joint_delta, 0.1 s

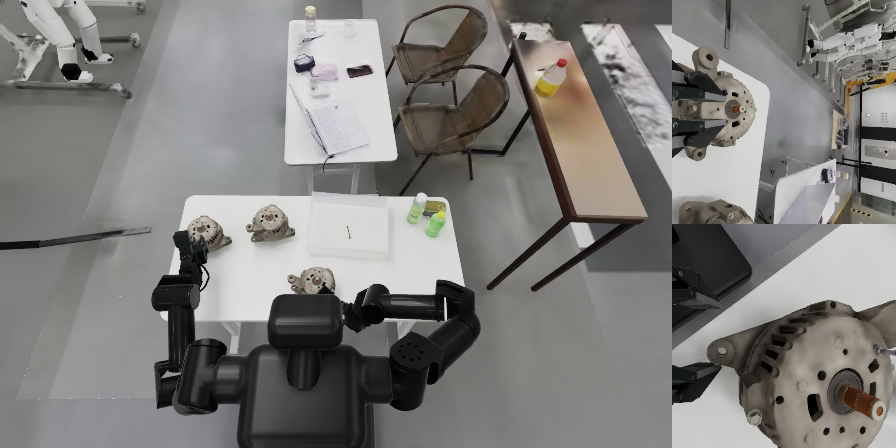R joints -57 -48 102 -121 -83 35 -39, 287 -65 46, 30 33 -89, 76 -65 2, 57. L joints 4 23 17 -117 34 53 13, 516 424 204, 86 17 -47, 19 -98 -1, 19. Camera -107 -46 1430, 49 -3 -87, -1 -100 3

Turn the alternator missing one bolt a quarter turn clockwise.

R542579469519387479358499 L500500500500500500500501
